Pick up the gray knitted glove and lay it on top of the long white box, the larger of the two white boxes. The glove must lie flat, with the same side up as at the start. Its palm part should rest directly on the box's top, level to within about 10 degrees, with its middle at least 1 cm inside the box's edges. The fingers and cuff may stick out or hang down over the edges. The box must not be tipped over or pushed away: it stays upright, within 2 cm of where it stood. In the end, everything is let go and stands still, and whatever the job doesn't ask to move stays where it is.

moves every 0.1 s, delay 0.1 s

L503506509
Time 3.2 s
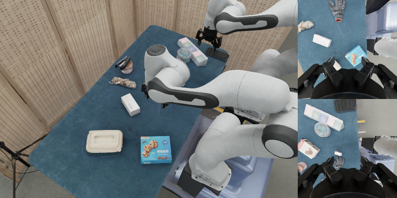C555 R580718493502600500580499440085e672632421 L503717396502600498580497440084e595632323

L506511519
L512522535500499500500
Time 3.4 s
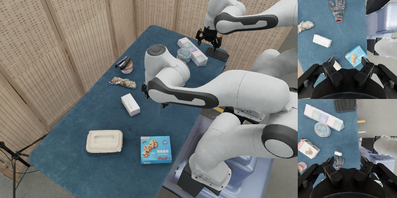C555 R580718493502600500580499440085e672632421 L505719399502600499580497440084e593631324

L515527544500498500500
L516532548500498500500
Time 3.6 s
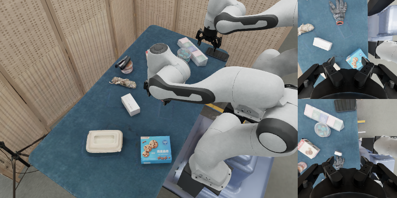C555 R580718493502600500580499440085e672632421 L508724408502600498581497441084e589629327

L516533548500498500500
L515535547500497500500
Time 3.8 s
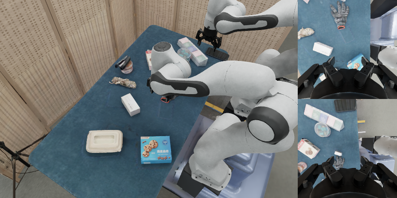C555 R580718493502600500580499440085e672632421 L511731417502600498581498442084e584627333

L515537547
L514539545500498501500
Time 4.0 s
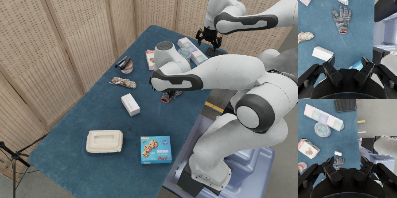C555 R580718493502600500580499440085e672632421 L515739427502600498582498443084e577625341

L513541543
L512544539500498501500
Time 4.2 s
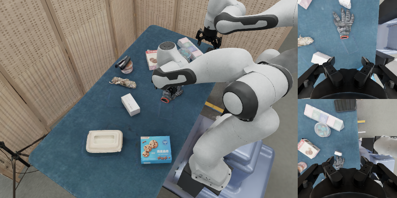C555 R580718493502600500580499440085e672632421 L518747436501600498583498444084e570624349

L511547537
L509551531500498500500
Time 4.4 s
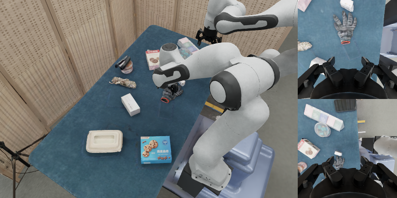C555 R580718493502600500580499440085e672632421 L520757443501600498584498445084e563626359

L508554527500498500500
L504548517500498501500
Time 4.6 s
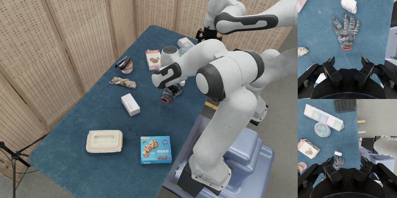C555 R580718493502600500580499440085e672632421 L522768448501600498584498446084e554629368

L502542511
L499527504
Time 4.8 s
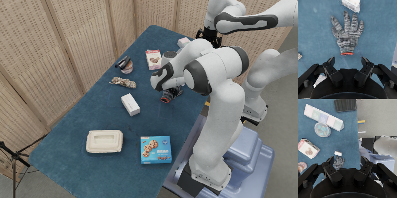C555 R580718493502600500580499440085e672632421 L523777450501600498585498447084e548632374

L499519502
L499508501
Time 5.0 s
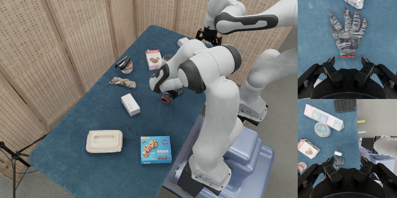C555 R580718493502600500580499440085e672632421 L523781451501600498585499447084e546634377

L500503501
hold
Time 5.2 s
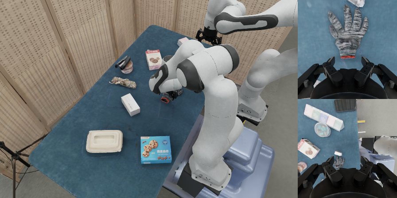C555 R580718493502600500580499440085e672632421 L523782451501600499585499447084e545635378

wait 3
L500507501500499500500
L500512501501498500500
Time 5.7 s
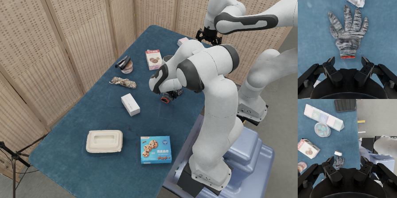C555 R580718493502600500580499440085e672632421 L523782451500600498585499448084e545635379

L499514501
L499511501
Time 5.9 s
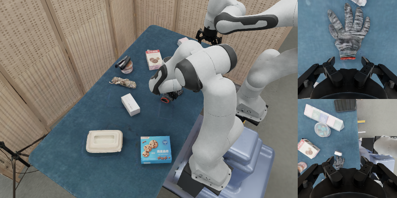C555 R580718493502600500580499440085e672632421 L523786451501600499586499449084e543636380

L499507501
L500507501
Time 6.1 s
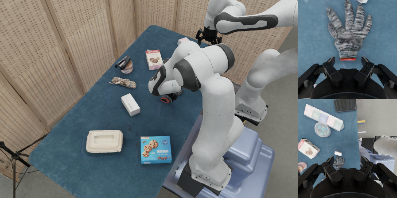C555 R580718493502600500580499440085e672632421 L523787451500600499586499449084e542637382

L500506500
L500505500500500500495
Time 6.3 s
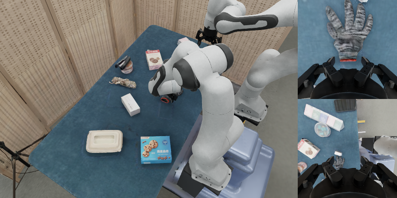C555 R580718493502600500580499440085e672632421 L523789451501600499586499449084e542638382

L500505501500500500495
L500504501500500500460
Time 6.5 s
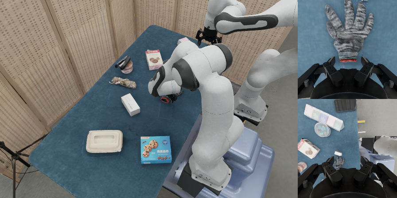C555 R580718493502600500580499440085e672632421 L523789451500600499586499449079e542638383

L500503501500500500460
L500501501500500500460
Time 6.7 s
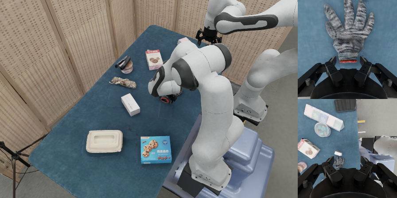C555 R580718493502600500580499440085e672632421 L523790451501600499586499449066e541639384

L500500501500500500460
L500501500500500500460
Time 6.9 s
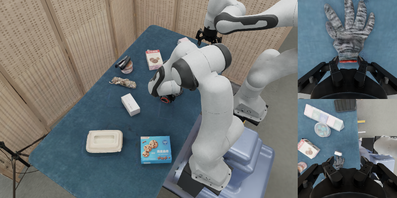C555 R580718493502600500580499440085e672632421 L523790451500600499586499449060e541639384

L500501500500500500460
L500501500500500500460
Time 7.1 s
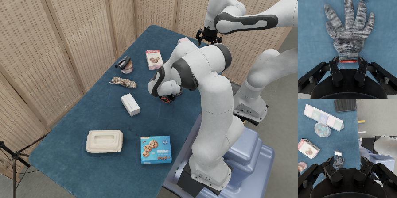C555 R580718493502600500580499440085e672632421 L523790451500600499586499449060e541639384

L500489500
L500477500
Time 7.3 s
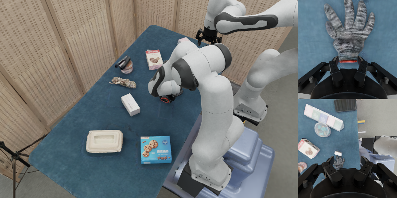C555 R580718493502600500580499440085e672632421 L523790451500600499586499449060e542638383

L500455499
L501442498
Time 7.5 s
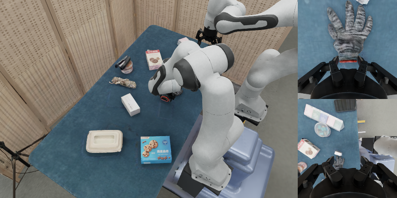C555 R580718493502600500580499440085e672632421 L522782452500600499586500449060e546634378

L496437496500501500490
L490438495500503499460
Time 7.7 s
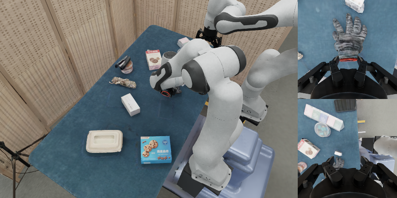C555 R580718493502600500580499440085e672632421 L522768452499600500586500448049e552630370

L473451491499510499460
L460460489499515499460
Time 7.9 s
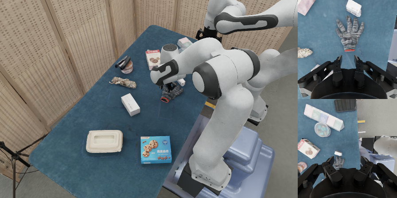C555 R580718493502600500580499440085e672632421 L517757450499600499582500443031e557627364

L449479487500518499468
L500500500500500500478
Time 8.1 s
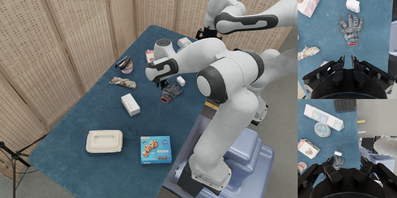C555 R580718493502600500580499440085e672632421 L506751447499600499574500433012e558626362

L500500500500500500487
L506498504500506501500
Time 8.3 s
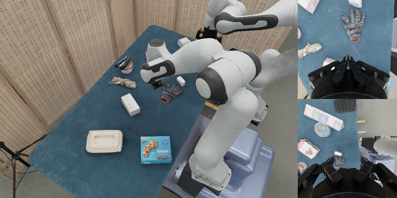C555 R580718493502600500580499440085e672632421 L511754449499600498575499434001e557626362

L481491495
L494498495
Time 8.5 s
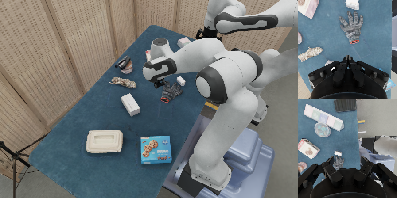C555 R580718493502600500580499440085e672632421 L503751447499600499574500433001e557626362

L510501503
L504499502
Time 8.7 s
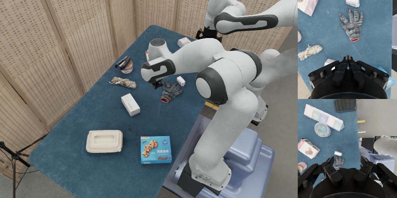C555 R580718493502600500580499440085e672632421 L506752448499600498574500432001e557626361

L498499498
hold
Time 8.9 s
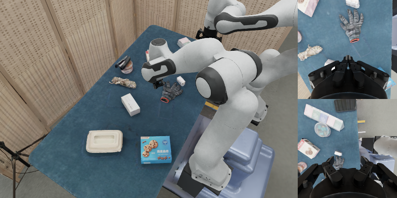C555 R580718493502600500580499440085e672632421 L505751447499600499574500433001e557626361

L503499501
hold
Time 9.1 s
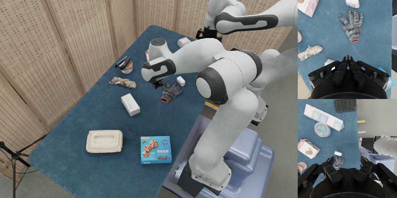C555 R580718493502600500580499440085e672632421 L506751447499600499574500432001e557626361

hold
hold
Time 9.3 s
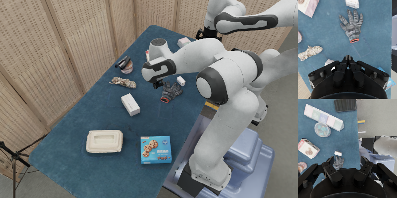C555 R580718493502600500580499440085e672632421 L506751447499600499574500432001e558626361

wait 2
L504508501500498500540
L508517502500497500540
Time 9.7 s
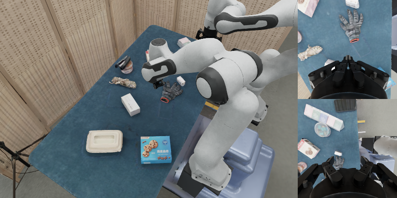C555 R580718493502600500580499440085e672632421 L506752447499600499575500433004e557626362

L515531504500495499540
L518539505500493499540
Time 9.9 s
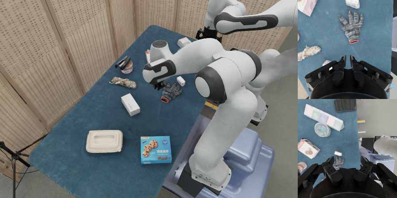C555 R580718493502600500580499440085e672632421 L509757448500600499577499436023e555627364

L520543505500492500540
L521544505500491500540
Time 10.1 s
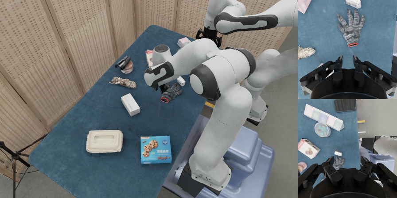C555 R580718493502600500580499440085e672632421 L513766448501600499581498441041e552629368

L518537505500492500540
L513531505500494500535
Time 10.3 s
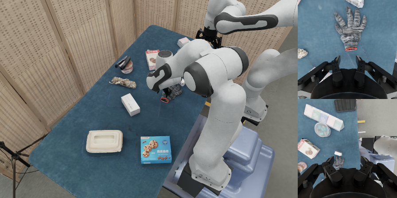C555 R580718493502600500580499440085e672632421 L518775449502600499584498446059e548631373

L507520503500496501526
L506515502500498501517
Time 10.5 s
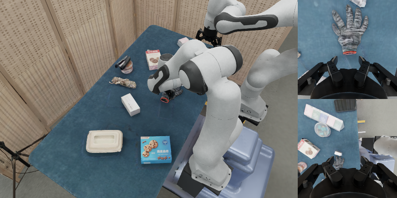C555 R580718493502600500580499440085e672632421 L520779450502600499586498449077e546633376

L502507502500499501507
L500502501
